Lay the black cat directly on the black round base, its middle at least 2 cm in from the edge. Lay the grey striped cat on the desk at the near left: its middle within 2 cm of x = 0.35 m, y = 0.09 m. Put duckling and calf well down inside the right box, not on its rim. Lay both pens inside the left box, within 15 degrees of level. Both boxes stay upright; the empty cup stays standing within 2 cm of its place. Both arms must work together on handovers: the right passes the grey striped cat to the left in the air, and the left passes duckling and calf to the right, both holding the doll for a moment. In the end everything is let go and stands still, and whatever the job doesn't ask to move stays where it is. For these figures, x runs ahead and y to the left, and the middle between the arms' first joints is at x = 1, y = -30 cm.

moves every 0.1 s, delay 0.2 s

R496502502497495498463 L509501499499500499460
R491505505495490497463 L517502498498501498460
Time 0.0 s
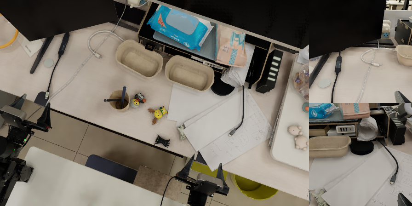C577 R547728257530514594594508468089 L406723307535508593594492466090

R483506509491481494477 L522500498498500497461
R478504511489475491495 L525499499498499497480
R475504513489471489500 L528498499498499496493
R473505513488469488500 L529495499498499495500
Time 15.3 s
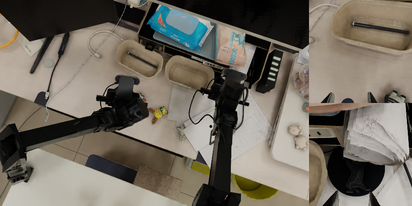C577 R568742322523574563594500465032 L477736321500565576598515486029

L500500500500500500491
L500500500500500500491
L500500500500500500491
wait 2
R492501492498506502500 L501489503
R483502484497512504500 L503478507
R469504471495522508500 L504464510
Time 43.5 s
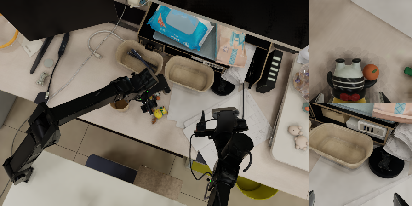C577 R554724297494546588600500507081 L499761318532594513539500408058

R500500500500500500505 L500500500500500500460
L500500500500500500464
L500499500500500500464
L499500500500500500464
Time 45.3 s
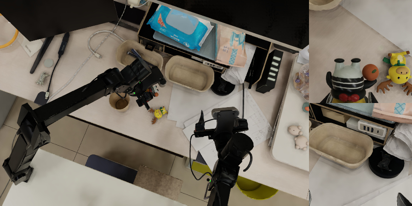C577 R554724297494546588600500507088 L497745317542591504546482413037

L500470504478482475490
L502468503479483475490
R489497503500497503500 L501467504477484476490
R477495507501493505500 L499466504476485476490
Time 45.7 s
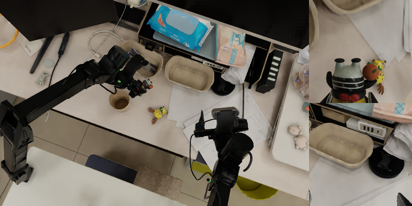C577 R554724297494546588600500507088 L493738319565576493556446437037

R458491512501487510500 L498466504474487477490
R446490515501484514500 L496466505473489478490
R438487517502481517500 L494467505471494479490
R435486518502480518500 L493468504470497480490
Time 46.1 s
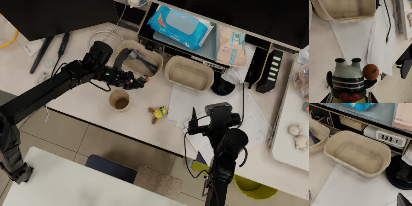C577 R543721301480543588598507518088 L492728320584553487548417470037

R434484518503480518500 L492471503469502483490
R434482518503479518500 L492474502470506485490
R435483518503480517500 L493479501474508488490
R436483519503481517500 L493483501478508490490
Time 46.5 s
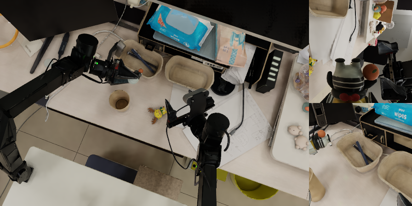C577 R518716309449532580586527544088 L488719322593527476529405508037

R447489520503487512500 L494486501482507492490
R457493521502492508500 L496488500486506493490
R471498519501497504500 L496489500489505494490
R480502516 L496490501491505495490
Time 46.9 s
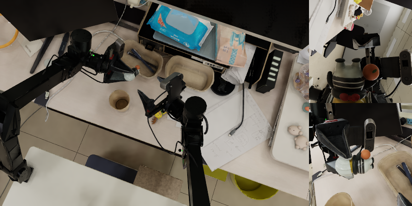C577 R496711317428517567568539562088 L486714323593508465520408532037

R491502510 L497492501495503497490
R498502505 L499495500
R501501502 L500497500
R501502501
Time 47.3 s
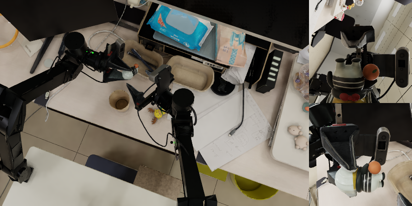C577 R488711321426515565565541564088 L485712324592499461517410541037

R501502501
R501502502
hold
hold
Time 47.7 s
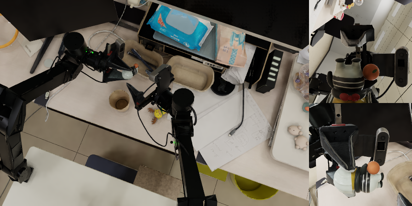C577 R488711322426515566565540564088 L485712324592499461517411541037

hold
hold
R492501505
R485502511
R482502513
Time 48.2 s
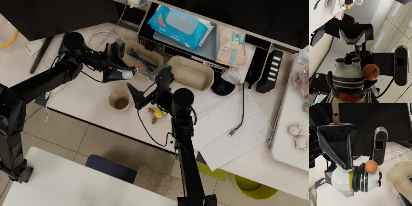C577 R488711322426515566566540564088 L485712324592499461517410541037

R483502514
R487501512
R490501509
R495499505
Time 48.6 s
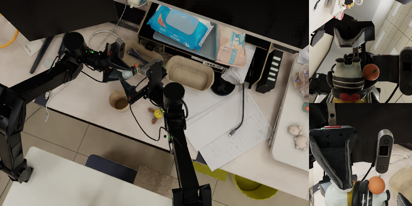C577 R482712327426516566565540564088 L485711324592499461517410541037

R498499502
hold
hold
hold
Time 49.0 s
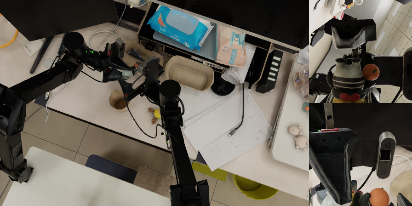C577 R480712329426515566566540564088 L485711324592499461517410541037

R500500500500500501460
R500500500500500501460
R500500500500500500460
R499499499500499500460
R499499499500499500460
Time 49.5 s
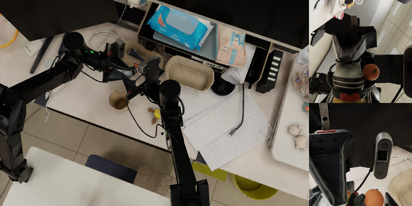C577 R480713330427515567567541563063 L484711324592499460517410541037

R499500499500499500460
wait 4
L501500500500500500524
L501500500500500500524
L489500505500500500520
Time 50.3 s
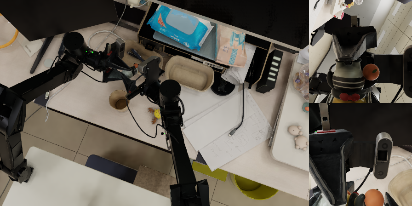C577 R480713330427515567566541563063 L485711324592499460517410541039

R502501503 L477501509
R512500497499503499490 L474496508504498500500
R522500490498503498490 L478489503509497499500
R532507495491509494490 L493479493518494499500
